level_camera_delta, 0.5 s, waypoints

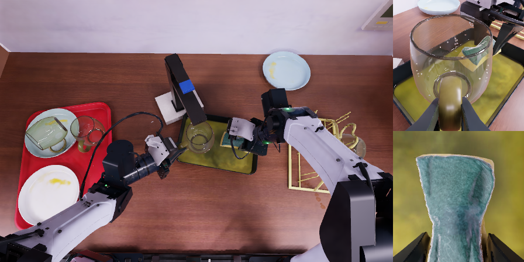R 153 659 214, -33 94 9, 24 -1 97, 44. L -47 587 174, 79 34 51, 54 -1 -84, 17. Camera 707, 0 93 36, 100 0 0

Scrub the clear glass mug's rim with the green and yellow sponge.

R494518491497498501461 L500501499500500500483
